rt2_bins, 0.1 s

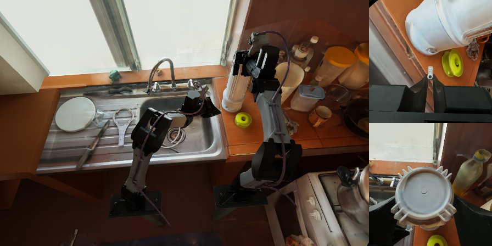R 463 -274 504, 97 5 -24, 6 -100 1, 82. L 398 -186 244, 39 -86 -33, -47 -50 73, 9. Camera -162 12 1085, 52 -2 -86, -8 -100 -2

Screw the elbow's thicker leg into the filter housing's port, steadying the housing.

0 128 128 128 128 128 128 135 129 126 127 119 137 128 255
